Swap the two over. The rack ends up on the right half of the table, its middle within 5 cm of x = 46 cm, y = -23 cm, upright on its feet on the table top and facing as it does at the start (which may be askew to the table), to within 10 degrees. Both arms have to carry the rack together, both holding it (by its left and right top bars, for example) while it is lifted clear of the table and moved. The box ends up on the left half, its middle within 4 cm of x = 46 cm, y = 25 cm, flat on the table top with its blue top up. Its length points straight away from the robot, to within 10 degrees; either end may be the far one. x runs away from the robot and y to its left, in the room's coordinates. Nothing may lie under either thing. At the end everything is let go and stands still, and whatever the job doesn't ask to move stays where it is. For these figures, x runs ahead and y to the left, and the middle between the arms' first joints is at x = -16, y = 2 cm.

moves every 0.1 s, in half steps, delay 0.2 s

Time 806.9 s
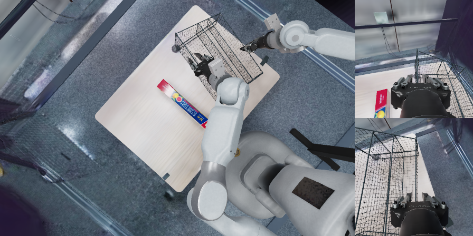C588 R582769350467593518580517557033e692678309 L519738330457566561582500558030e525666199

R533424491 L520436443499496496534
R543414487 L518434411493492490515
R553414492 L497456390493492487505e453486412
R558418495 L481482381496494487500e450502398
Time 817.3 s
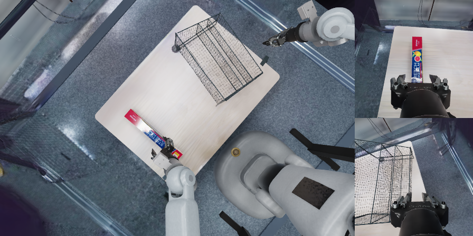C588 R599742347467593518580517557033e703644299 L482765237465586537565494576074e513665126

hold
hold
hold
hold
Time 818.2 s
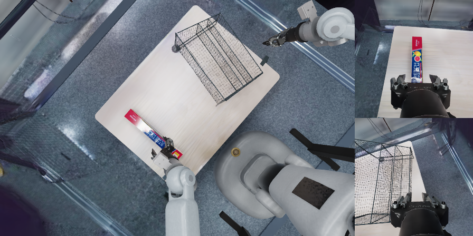C588 R599742347467593518580517557033e703644299 L483765237465586537565494576074e513665126

done
